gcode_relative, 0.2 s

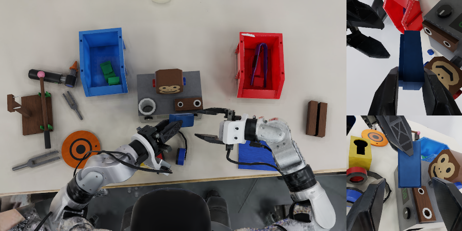R 273 -68 156, 21 93 -31, 92 -8 39, 48. L 276 -10 157, 63 -71 -33, 34 63 -70, 22. Camera 89 -1 922, 26 0 -97, -2 -100 0

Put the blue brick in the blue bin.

T1 G91 G1 X0.2 Y-0.5 Z0.1 A0.0 B0.0 C0.0 S48.8
T2 G91 G1 X0.0 Y0.0 Z0.0 A0.0 B0.0 C0.0 S9.9
